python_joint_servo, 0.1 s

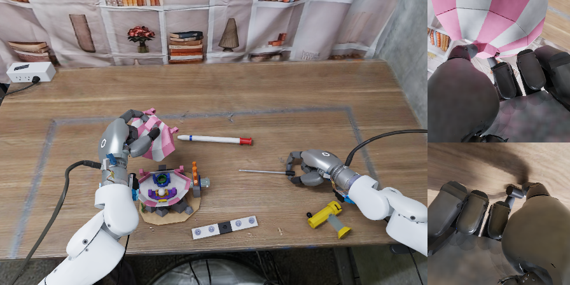R joints -62 -66 -25 -93 -11 12 -1, 499 -276 12, 11 46 -88, -99 14 -5, 20, tips -46 -149 232, -44 -176 231, -14 -138 140, 5 -143 133, 21 -150 124. L joints 60 37 30 -136 8 52 34, 547 111 231, 60 -60 -53, 70 71 -1, 18, tips -63 154 218, -63 183 219, -32 150 130, -10 154 129, 2 168 110. Camera 34 -9 875, 57 -4 -82, -7 -100 0
right.servo_j([-1.077, -1.157, -0.432, -1.620, -0.191, 0.213, -0.013])
right.gripper.move(0.020)
right.move_thumb(-0.046, -0.149, 0.232)
right.move_index(-0.044, -0.176, 0.231)
right.move_middle(-0.014, -0.138, 0.140)
right.move_ring(0.005, -0.143, 0.133)
right.move_little(0.021, -0.150, 0.124)
left.servo_j([1.043, 0.647, 0.532, -2.382, 0.132, 0.903, 0.592])
left.gripper.move(0.018)
left.move_thumb(-0.063, 0.154, 0.218)
left.move_index(-0.063, 0.183, 0.219)
left.move_middle(-0.032, 0.150, 0.130)
left.move_ring(-0.010, 0.154, 0.129)
left.move_little(0.002, 0.168, 0.110)

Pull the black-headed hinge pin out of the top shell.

right.servo_j([-1.080, -1.160, -0.429, -1.622, -0.190, 0.213, -0.014])
right.gripper.move(0.023)
right.move_thumb(-0.045, -0.149, 0.231)
left.gripper.move(0.011)
left.move_thumb(-0.063, 0.154, 0.219)
